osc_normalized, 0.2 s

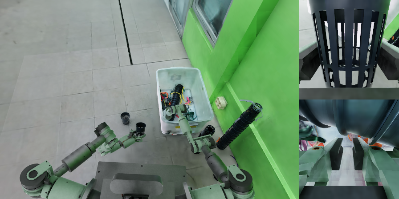R 676 -156 67, 32 13 -94, -95 6 -31, 15. L 497 22 134, 62 -75 -23, -67 -66 34, 65. Camera -100 -26 1482, 56 0 -83, 4 -100 3

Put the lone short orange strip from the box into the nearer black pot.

[-0.004, 0.003, 0.000, 0.000, 0.000, 0.000, 0.54, 0.000, 0.000, 0.000, 0.000, 0.000, 0.000, -0.69]
